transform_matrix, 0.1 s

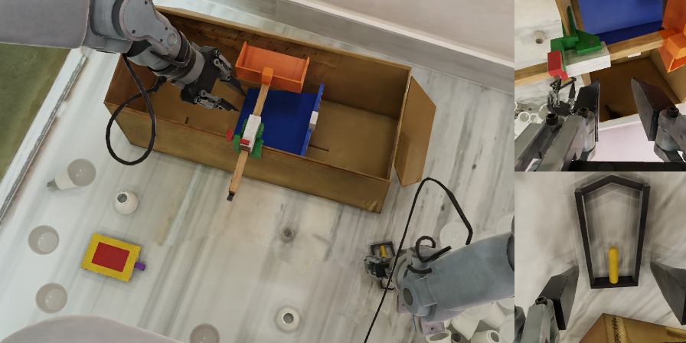R 380 -196 12, 31 16 -94, -47 88 0, 63. L 494 140 293, 12 -52 -85, 98 -8 19, 27. Camera 110 -14 1211, 29 9 -95, 30 -95 0
right matrix: -0.827 -0.469 0.309 0.380 -0.440 0.883 0.164 -0.196 -0.350 0.000 -0.937 0.012; gripper: 0.063
left matrix: 0.160 0.980 0.120 0.494 0.853 -0.076 -0.517 0.140 -0.498 0.185 -0.847 0.293; gripper: 0.027

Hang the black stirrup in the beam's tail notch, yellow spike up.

right matrix: -0.827 -0.469 0.309 0.381 -0.440 0.883 0.163 -0.196 -0.349 -0.001 -0.937 0.012; gripper: 0.061
left matrix: 0.159 0.980 0.120 0.494 0.853 -0.075 -0.517 0.140 -0.498 0.184 -0.848 0.293; gripper: 0.028
